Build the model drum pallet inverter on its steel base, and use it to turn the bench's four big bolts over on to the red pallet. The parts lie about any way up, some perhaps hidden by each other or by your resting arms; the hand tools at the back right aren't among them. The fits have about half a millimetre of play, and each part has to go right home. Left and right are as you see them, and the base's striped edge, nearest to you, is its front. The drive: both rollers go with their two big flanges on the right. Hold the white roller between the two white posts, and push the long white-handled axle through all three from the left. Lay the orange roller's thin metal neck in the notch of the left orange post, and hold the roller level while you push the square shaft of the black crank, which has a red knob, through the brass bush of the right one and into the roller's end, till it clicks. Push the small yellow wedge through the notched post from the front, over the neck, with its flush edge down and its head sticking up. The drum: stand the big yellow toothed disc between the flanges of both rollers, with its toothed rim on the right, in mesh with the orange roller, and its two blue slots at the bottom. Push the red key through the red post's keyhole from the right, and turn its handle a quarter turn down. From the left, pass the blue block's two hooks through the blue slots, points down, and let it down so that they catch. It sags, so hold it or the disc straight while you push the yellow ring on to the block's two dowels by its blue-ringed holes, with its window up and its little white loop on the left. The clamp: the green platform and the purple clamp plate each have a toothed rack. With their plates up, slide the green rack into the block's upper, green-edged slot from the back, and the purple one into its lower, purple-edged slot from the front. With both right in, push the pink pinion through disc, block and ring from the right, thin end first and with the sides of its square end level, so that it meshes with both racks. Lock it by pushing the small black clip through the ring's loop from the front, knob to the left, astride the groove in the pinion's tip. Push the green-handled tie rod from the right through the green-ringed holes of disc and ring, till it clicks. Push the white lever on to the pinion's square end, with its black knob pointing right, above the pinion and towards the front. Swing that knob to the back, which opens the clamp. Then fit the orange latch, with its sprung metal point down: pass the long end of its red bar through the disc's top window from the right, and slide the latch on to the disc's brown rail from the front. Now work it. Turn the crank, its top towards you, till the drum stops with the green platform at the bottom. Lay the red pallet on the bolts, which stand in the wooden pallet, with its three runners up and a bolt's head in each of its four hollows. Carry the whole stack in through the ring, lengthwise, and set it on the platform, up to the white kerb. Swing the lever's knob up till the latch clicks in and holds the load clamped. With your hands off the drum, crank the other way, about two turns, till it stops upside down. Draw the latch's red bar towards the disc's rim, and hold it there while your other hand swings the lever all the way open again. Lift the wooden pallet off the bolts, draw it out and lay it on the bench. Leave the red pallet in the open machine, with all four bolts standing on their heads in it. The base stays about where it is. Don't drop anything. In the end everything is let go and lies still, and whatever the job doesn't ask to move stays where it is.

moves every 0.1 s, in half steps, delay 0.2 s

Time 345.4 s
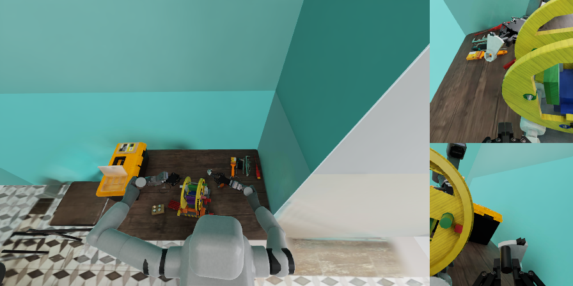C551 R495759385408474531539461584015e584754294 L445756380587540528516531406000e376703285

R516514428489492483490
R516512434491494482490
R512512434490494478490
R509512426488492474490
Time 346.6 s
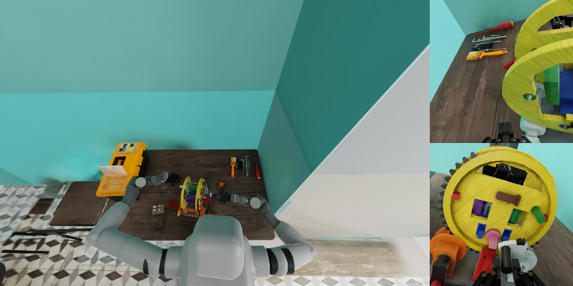C551 R496766352404518521515470594015e610745275 L445756380587540528516531406000e376703285

R489494483498498494490
R493496486498500494490
R493496486500500494490
R493494486500498496490
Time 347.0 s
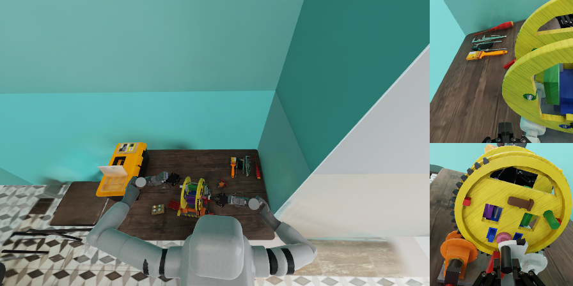C551 R495765348405523520514472595015e612744275 L445756380587540528516531406000e376703285

R493496486499498496490
R497498491
R498496494
hold
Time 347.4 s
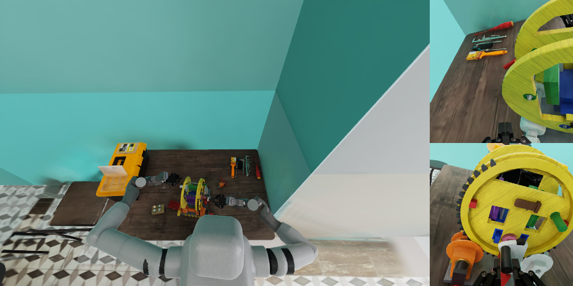C551 R493765345405526519512473596015e612743275 L445756380587540528516531406000e376703285

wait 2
R494498500
R488500502
R485498501
R490498502
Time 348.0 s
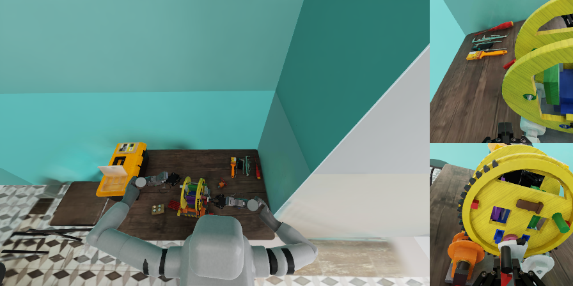C551 R492765345405526519512473595015e612743275 L445756380587540528516531406000e376703285

R492498503
R495498504
R495500504
R494500502
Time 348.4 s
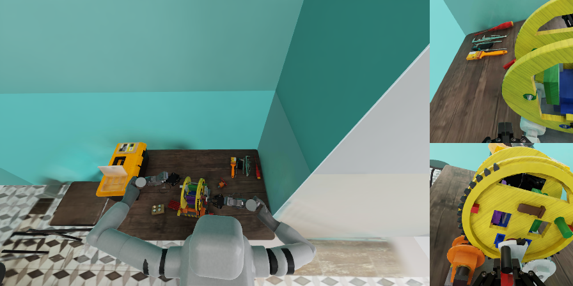C551 R491765345405526519512473595015e611744276 L445756380587540528516531406000e376703285

R492500503
R492500503
R492500503
R494500502
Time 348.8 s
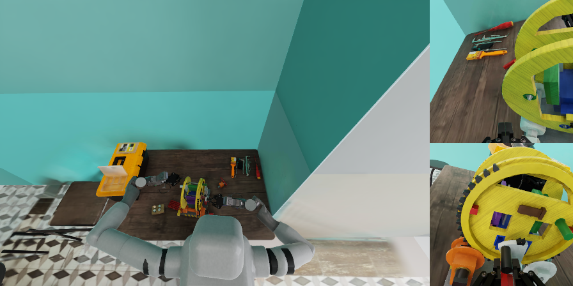C551 R489765346405526519512473595015e610745276 L445756380587540528516531406000e376703285

R494498502
R494498500
R492500501
R492500501
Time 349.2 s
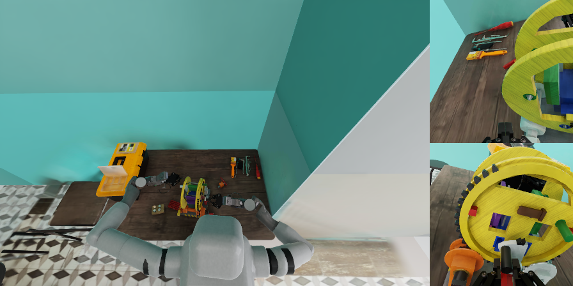C551 R489765346406526519512473595015e609745277 L445756380587540528516531406000e376703285

R494498500
R494498502
R492500503
R492500501
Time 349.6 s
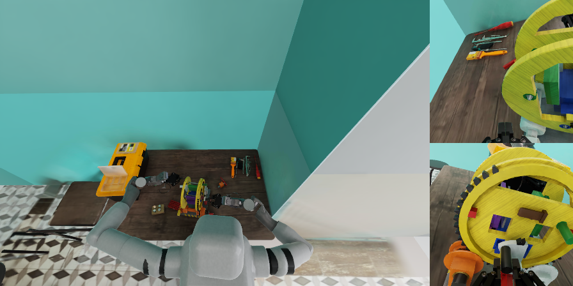C551 R488765346406526519512473595015e609746277 L445756380587540528516531406000e376703285

R492498501
R494498500
R492498501
R492500501
